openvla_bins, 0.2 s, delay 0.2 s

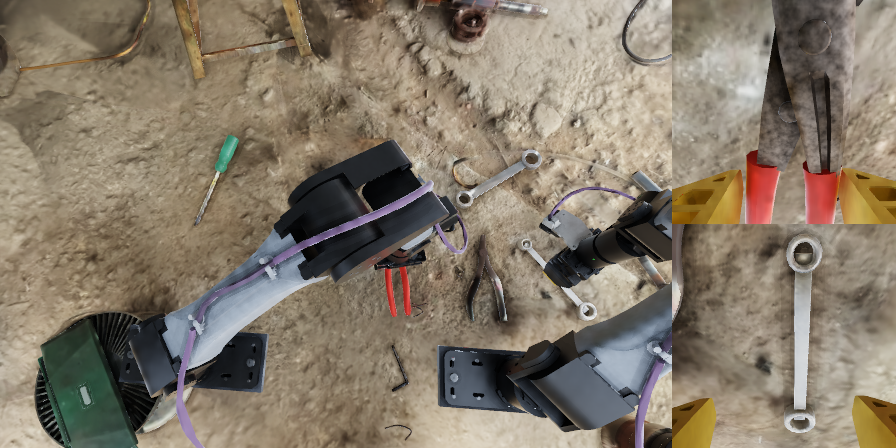R 477 79 746, 3 29 96, 81 -57 15, 66. L 129 74 795, 7 29 96, 99 -15 -2, 43. Camera 876, -4 -28 -96

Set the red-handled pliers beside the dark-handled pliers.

128 128 128 128 128 128 180 150 131 142 129 131 135 0
